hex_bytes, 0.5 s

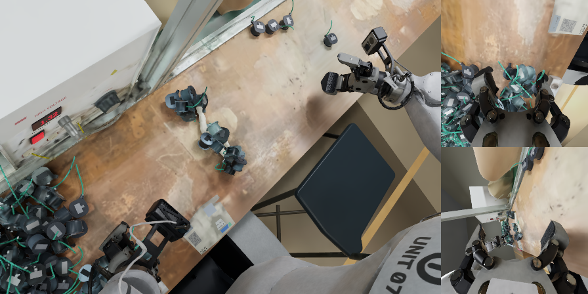R 563 645 368, -88 38 29, 37 93 -7, 120. L 131 714 -44, 18 93 33, 80 6 -60, 83. Camera 764, 39 90 21, 92 -40 0

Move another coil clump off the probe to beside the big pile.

80080080080080080000082880669A8008008004EA
